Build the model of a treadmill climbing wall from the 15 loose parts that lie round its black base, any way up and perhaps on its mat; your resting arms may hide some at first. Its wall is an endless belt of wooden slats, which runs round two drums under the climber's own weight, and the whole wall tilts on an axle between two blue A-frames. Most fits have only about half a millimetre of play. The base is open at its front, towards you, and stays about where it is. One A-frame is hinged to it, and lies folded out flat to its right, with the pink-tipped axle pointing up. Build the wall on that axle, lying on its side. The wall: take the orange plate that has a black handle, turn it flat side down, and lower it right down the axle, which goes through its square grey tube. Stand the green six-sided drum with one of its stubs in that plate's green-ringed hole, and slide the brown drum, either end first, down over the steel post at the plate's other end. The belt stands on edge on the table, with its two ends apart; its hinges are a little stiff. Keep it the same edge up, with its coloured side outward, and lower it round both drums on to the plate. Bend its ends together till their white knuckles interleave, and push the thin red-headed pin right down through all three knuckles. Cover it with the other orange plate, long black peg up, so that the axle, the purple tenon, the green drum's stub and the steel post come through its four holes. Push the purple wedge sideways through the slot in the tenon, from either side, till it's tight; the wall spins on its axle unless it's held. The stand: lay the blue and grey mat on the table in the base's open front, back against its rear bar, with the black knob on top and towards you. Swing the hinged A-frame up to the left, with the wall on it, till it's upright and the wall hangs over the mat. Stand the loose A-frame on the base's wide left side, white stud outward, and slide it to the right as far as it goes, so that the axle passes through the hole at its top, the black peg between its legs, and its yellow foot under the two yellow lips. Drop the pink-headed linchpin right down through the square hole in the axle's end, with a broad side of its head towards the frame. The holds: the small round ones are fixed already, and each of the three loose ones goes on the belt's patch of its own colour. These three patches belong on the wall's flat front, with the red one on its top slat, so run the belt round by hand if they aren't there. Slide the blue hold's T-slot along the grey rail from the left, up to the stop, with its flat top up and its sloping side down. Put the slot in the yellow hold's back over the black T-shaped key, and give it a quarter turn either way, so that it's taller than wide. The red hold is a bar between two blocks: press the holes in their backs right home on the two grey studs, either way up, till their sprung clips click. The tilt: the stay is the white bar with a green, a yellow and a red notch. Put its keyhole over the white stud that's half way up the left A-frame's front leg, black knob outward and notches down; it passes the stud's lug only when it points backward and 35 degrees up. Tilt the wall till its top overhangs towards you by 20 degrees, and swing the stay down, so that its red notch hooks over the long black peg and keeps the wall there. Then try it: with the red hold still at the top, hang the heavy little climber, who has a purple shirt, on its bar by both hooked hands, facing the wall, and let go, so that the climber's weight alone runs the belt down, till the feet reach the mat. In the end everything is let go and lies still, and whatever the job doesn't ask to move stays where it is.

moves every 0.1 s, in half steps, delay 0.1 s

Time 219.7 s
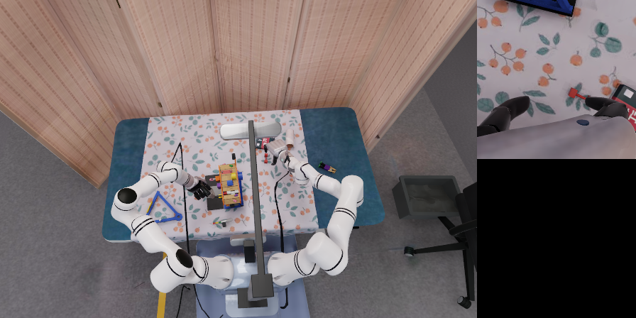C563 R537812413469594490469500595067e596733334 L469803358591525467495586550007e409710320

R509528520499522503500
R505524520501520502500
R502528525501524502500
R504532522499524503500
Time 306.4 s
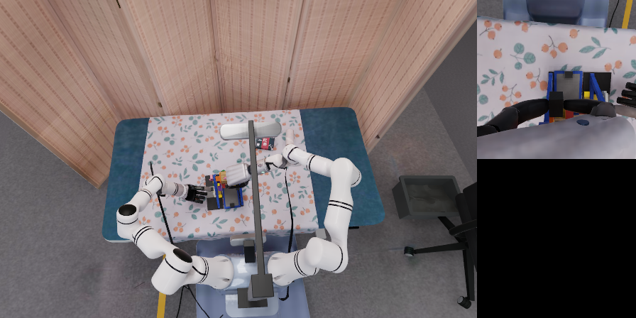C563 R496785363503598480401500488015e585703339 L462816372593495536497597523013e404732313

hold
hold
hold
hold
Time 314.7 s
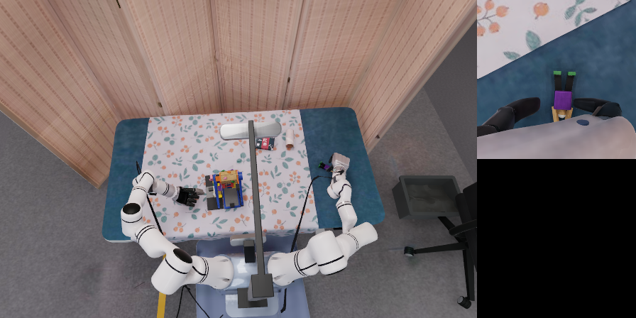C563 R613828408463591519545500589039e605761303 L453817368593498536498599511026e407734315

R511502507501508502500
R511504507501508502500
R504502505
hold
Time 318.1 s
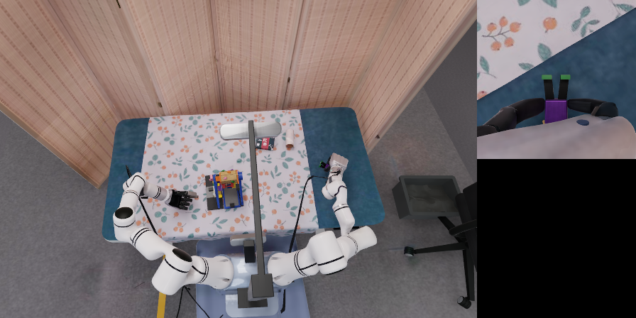C563 R608821403463591521549500587025e604764299 L444814363593498536498599511039e402731310

R454480461 L451478469500500500517
R446478456 L436478463499498503510
R464486470 L458484479500498500505
R463488473504490492490 L483494493
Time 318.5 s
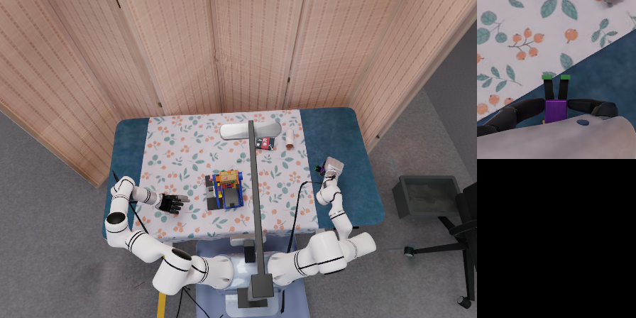C563 R600817396463591521549500587025e603766294 L435810357593498536498599511053e398728306

R452484466510482486490
R451488471509484488490
R455492474510482486490
R453490474514476480490e505500456
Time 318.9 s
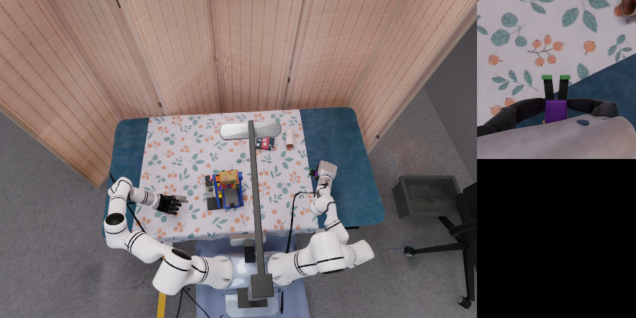C563 R592815390469592522540491591025e602769287 L434809356593498536498599511053e397728305

R448492472515472478490e511494454
R452494473515470476490
R453494474515472478490
R451496475513472478490
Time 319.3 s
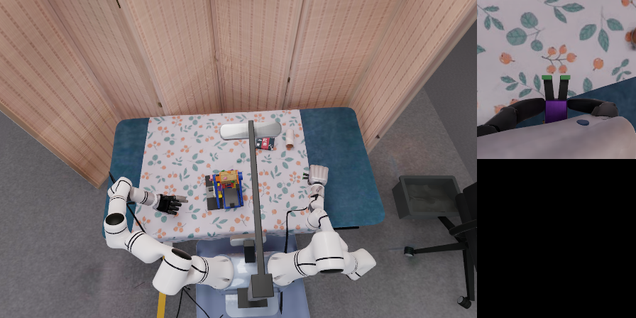C563 R582813385479594528519476595025e602769278 L434809356593498536498599511053e397728305

R448496474513472478490e503492467
R448494474515472478490e508490474
R448496474514470474490
R448500474513472476490
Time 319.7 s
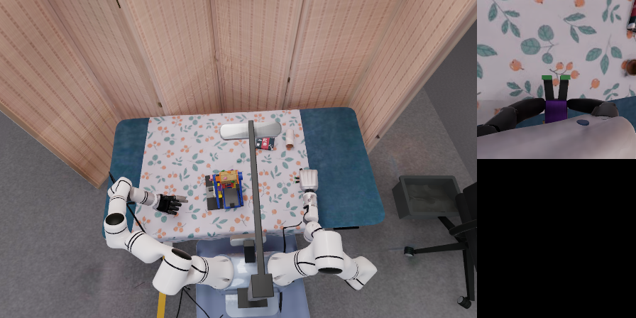C563 R571811381488593535495464593025e602768271 L434809356593498536498599511053e397728305

R449498476513472476490
R449498476515472476490
R447498476515472476490
R449500476515474476490e521488522
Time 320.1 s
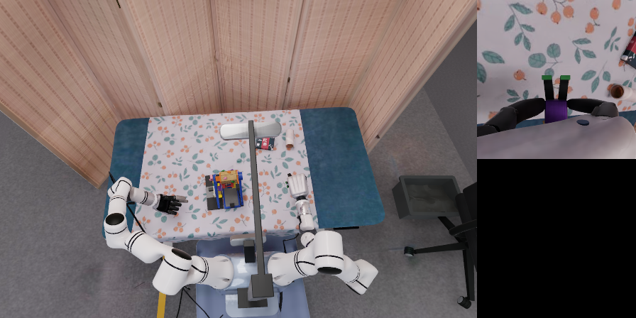C563 R560810376495590543471457586025e603767268 L434809356593498536498599511053e397728305

R447498476515474476490e522490532
R443496478517472475490
R443496478515472478490
R444496480515472478490
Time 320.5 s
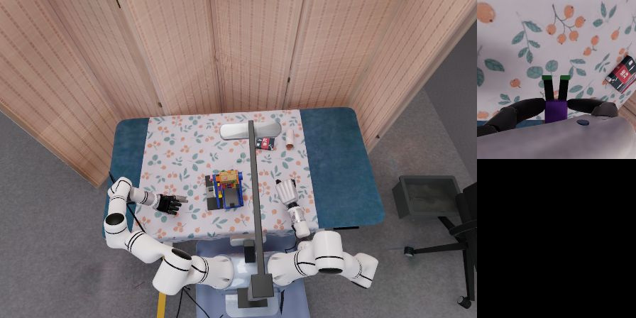C563 R549809371501585552448456573025e606765273 L434809356593498536498599511054e397728305

R443494482515472478490
R443496482517472475490
R442496480517472477490
R440498481515472478490
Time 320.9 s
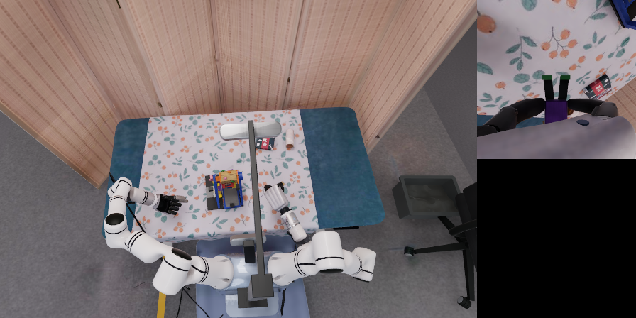C563 R537808367503579562427459555025e607765278 L434809356593497536498599511054e397728305

R441496483515474478490
R439496484515472478490e500498547
R439498484515472478490e499496551
R439498484515472478490
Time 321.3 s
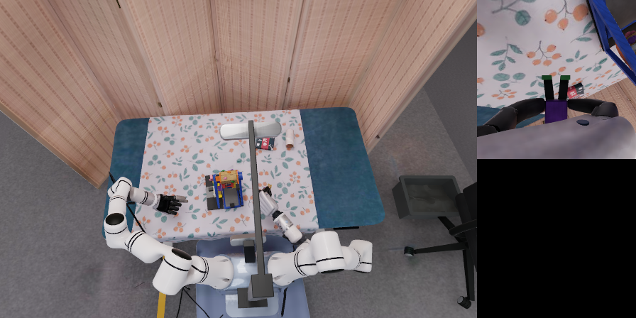C563 R525808364502571571412467535025e607765285 L434809356593497536498599511054e397728305

R439498484515472478490
R438498486515472478490
R440498487515472478490
R438496488515472478490
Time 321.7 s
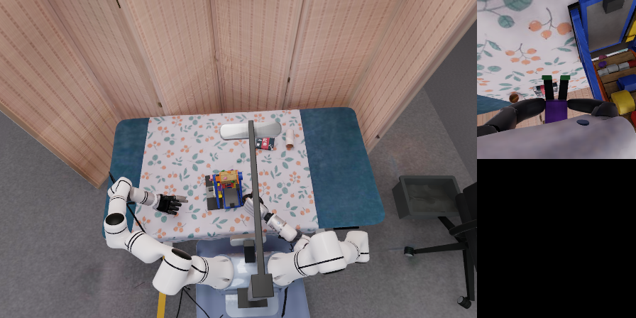C563 R512808360498562578403480514025e605765293 L434809356593497536498599511054e397728305

R434494487515472478490
R430494489516472479490e480496552
R429496491511482488490e469508539
R436498493504490494490
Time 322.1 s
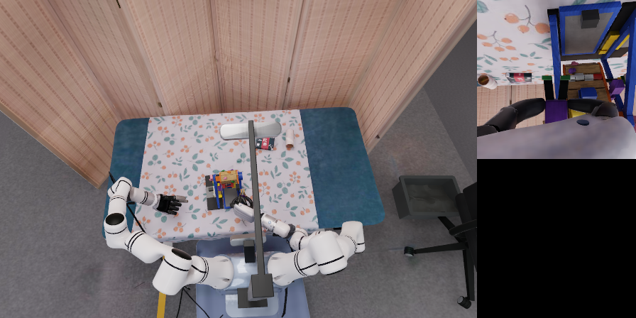C563 R499807358493554584400496494025e602764301 L434809356593497536498599511054e397728305

R447500494501494497490
R459498498503496497490
R468498499
R479498501
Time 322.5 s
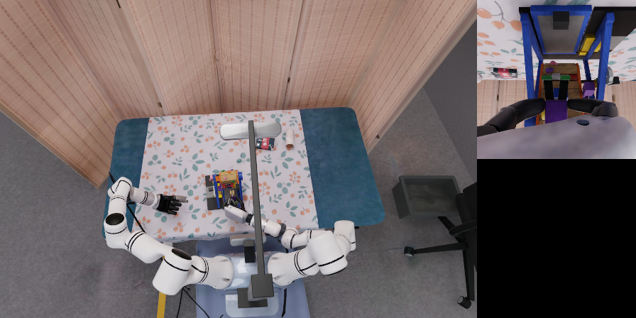C563 R489807357490552585401499489025e596768303 L434809356593497536498599511054e397728305

R491502510500498500490e491496522
R495504517e492490532
R498502518
R496502514
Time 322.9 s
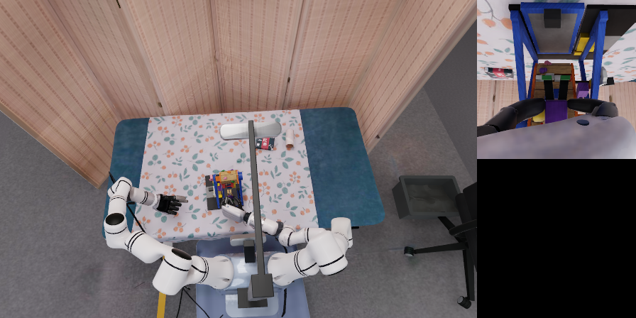C563 R487808358489553584401499488025e594768306 L434809356593497536498599511054e397728305

R497502516
R496502518
R496500514
R498498507
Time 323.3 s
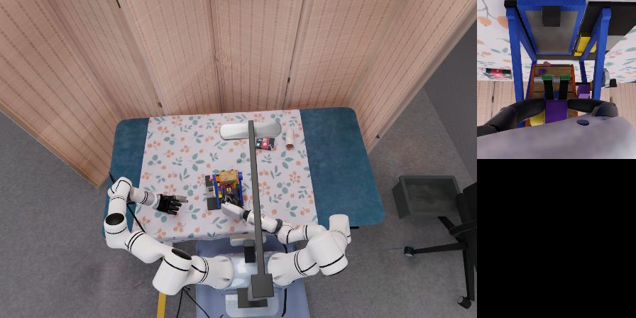C563 R486809361490553584401500488025e593767308 L434809356593497536498599511054e397728305

R499496503e498496511
R499496503e497496510
hold
hold
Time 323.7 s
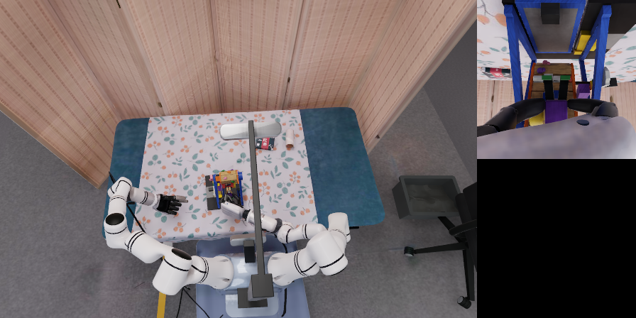C563 R486809361490552584401499488025e592767310 L434809356593497536498599511054e397728305

hold
hold
R500500506
R498500511
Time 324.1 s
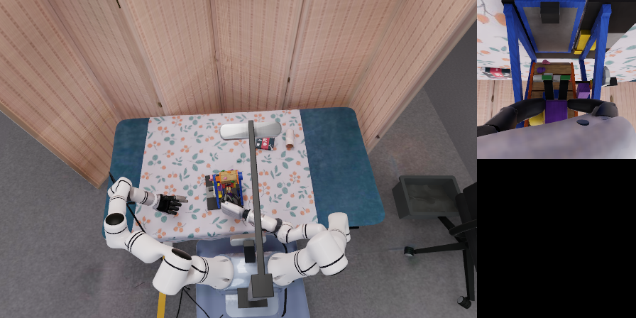C563 R486809362489553584401499488025e592767310 L434809356593497536498599511054e397728305

R499500509
R498500511499502498490
R498502513
R497500510
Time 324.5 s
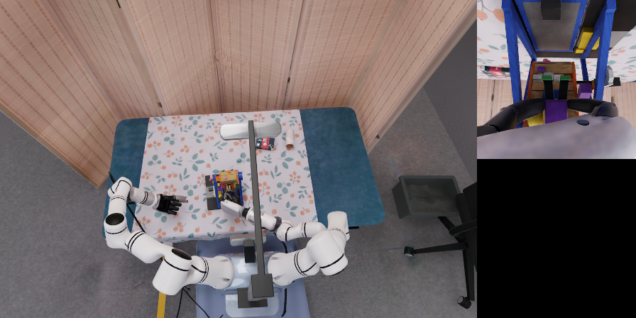C563 R485809364490553585401500489025e592766311 L434809356593497536498599511054e397728305

R498500507e494492519
R498500507e494490519
R500502506
R500502506
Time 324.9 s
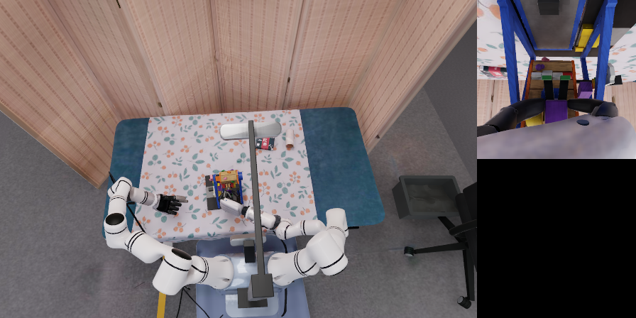C563 R485809365491553584401500489025e591765314 L434809356593497536498599511054e397728305

R500500506
R499500504
hold
hold
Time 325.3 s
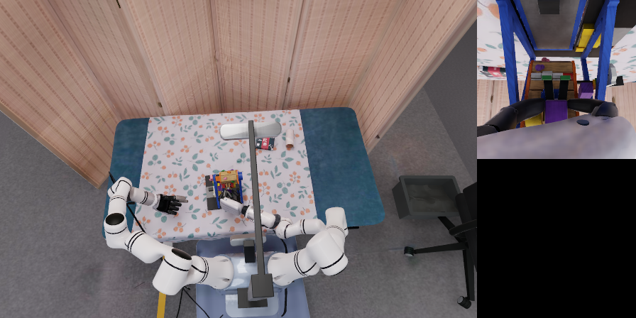C563 R485809366491553584401500489025e590765314 L434809356593497536498599511054e397728305

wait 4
R500502500
R500506500
R500508500
R500508500
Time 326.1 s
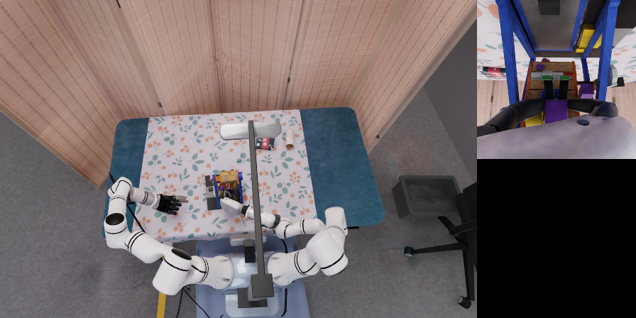C563 R485810366491553584401500489025e590765315 L434809356593497536498599511054e397728305

R499504498
hold
hold
hold
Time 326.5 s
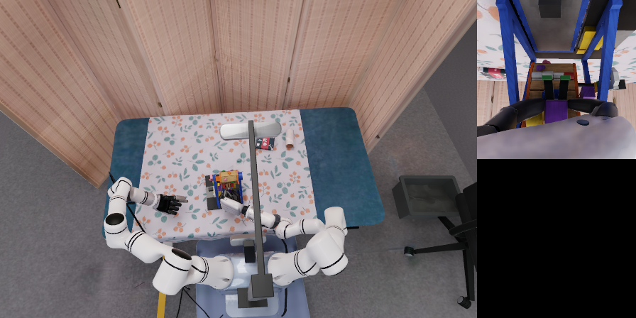C563 R485810367491553584401500489025e590765315 L434809356593497536498599511054e397728305

R499502496
R499504496
R499504498500500500504
hold
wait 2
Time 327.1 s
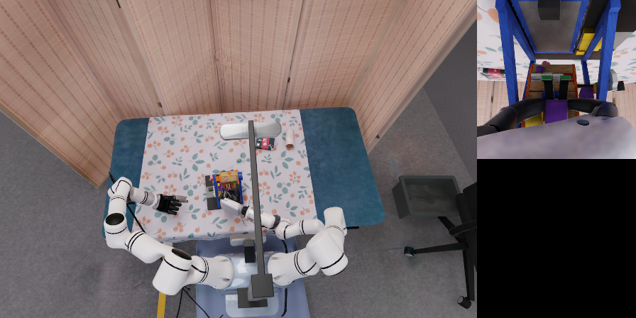C563 R485811366491553584401500489025e589765315 L434809356593497536498599511054e397728305

hold
R499500498500500500514
R499500498500500500507
hold
hold
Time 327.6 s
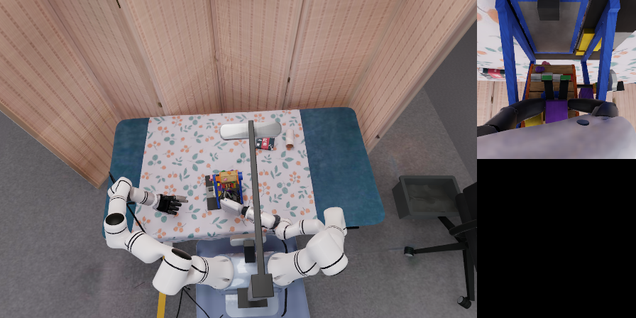C563 R485811366491553584401500489026e589765314 L434809356593497536498599511054e397728305

hold
hold
R501498497500500500520
R502496495500500500520
R505494477500494500511
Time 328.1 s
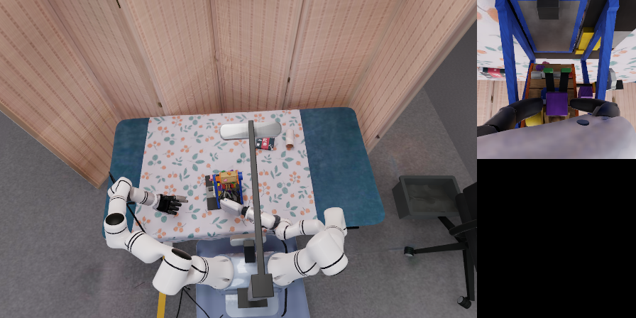C563 R485810366491552585401500489035e590765315 L434809356593497536498599511054e397728305

R507492461500488500505
R520484450499476498500e533448539
R532476448499468498500e538420559
R552476469504470499500
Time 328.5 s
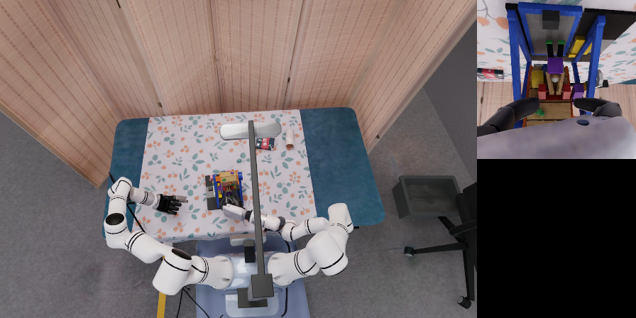C563 R487807357480554582403499477040e595759318 L434809356593497536498599511054e397728305

R569480484506476498500
R570484494505480496500
R570488500503482497500
R573488508504484499500
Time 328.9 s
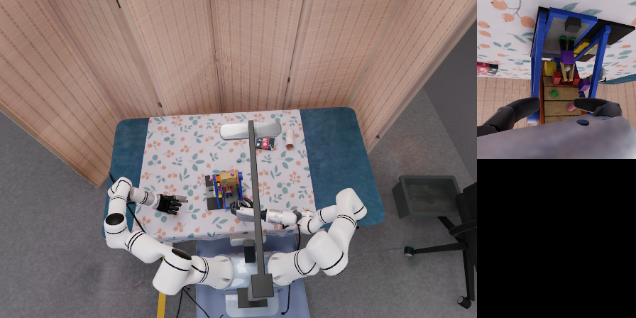C563 R499803353466554577408498461040e601743326 L434809356593497536498599511054e397728305

R576488511504486499500
R551492507504490499500
R550492516503494497500
R561490521501494497500
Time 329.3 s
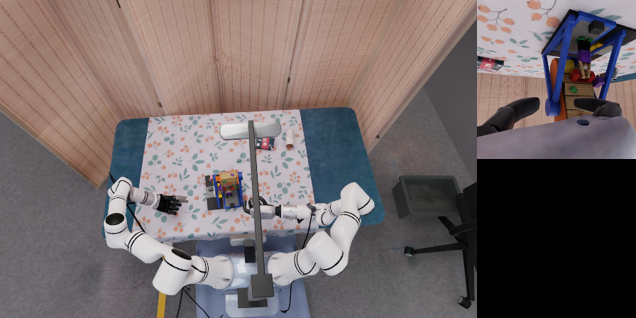C563 R512801354459553574412499453040e604735328 L434809356593497536498599511054e397728305

R570490528
R547494519502496499500
R540496518e496492506
R538496516e496492506
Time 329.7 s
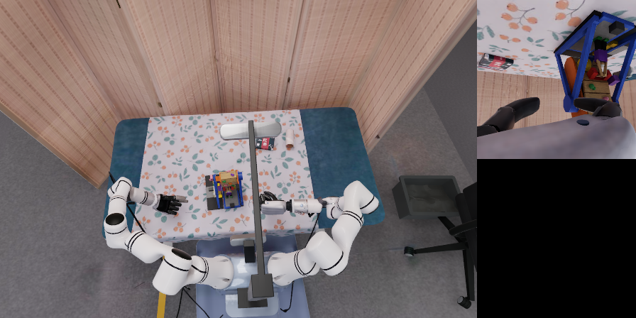C563 R523799358457553573413499450040e605731328 L434809356593497536498599511054e397728305

R535496515502498499500
R528496513
R523496511
R520498508
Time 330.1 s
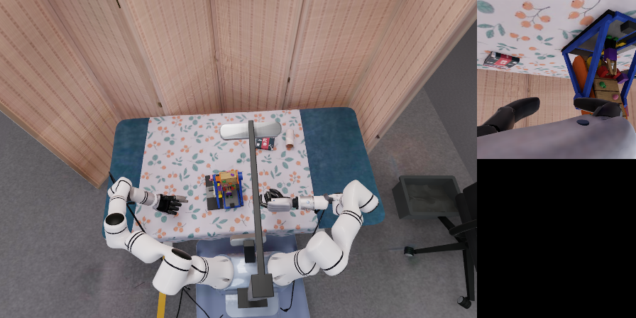C563 R528798361456552573414499449040e605730329 L434809356593497536498599511054e397728305

R518498508
R518500508
R517500507499498498500
R517500507
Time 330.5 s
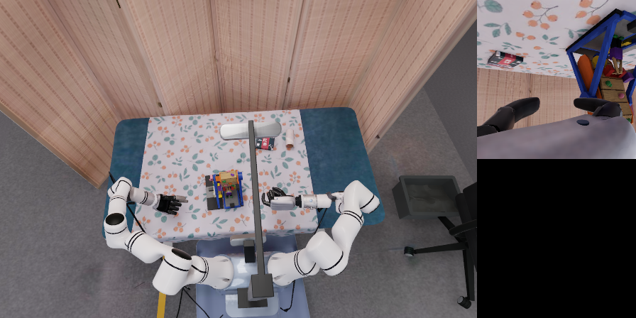C563 R532798362456553573414499449040e605730328 L434809356593497536498599511054e397728305

R510498505
R505500502
R503500501
hold
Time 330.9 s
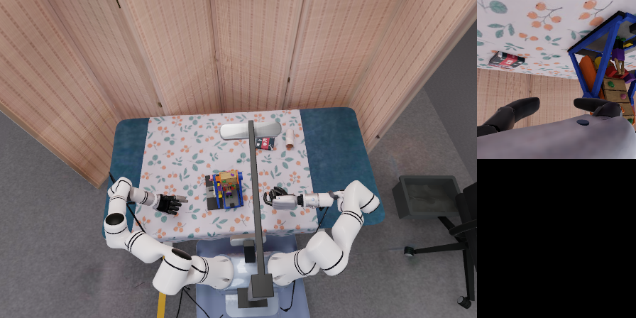C563 R533798362456553572414500448040e605730328 L434809356593497536498599511054e397728305

hold
hold
hold
hold
